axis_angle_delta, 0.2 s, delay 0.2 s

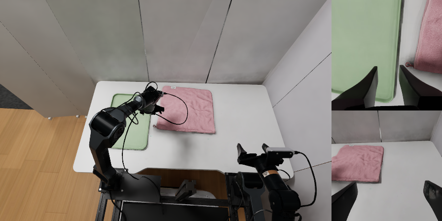R 112 -296 272, 89 6 -45, 5 -100 -4, 100. L 333 167 122, 13 20 -97, 5 -98 -20, 33. Camera -124 48 953, 50 2 -87, 4 -100 0

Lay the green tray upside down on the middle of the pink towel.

left position: -0.4 -1.1 -4.1; rotation: 0.94 -0.20 -0.27 10.7; gripper: 3.4
